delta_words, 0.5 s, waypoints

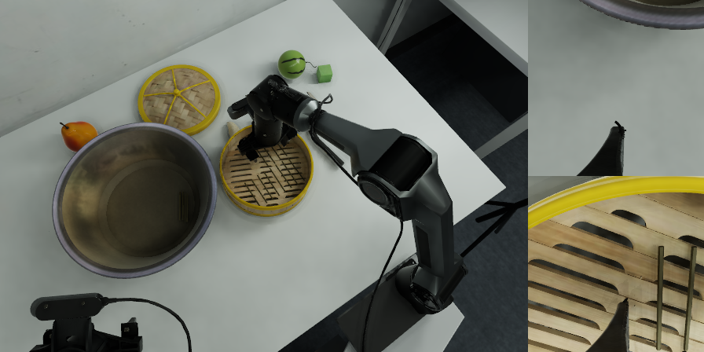R 16 733 344, 2 100 0, 85 -1 52, 74. L -251 601 -38, -11 94 34, 99 9 7, 77. Camera 783, 1 94 35, 100 -1 0

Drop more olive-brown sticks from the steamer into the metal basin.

R right 3 down 1 away 3 ccw 1 open 1 L right 0 tipaway 0 open 1
